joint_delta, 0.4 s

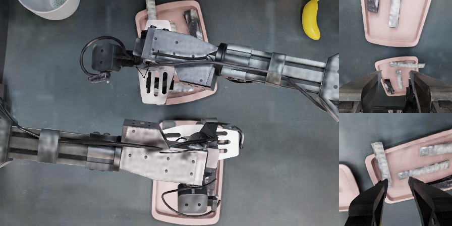R joints -13 35 -22 -1 76 -10, 116 30 75, 1 1 -100, 100 -5 1, 30. L joints -5 31 -24 14 86 79, 3 -23 135, 24 3 -97, -6 100 2, 46. Camera -8 -11 854, 5 3 -100, 2 -100 -3

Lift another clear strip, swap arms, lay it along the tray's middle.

R530516529500469448499 L446519390514593498500
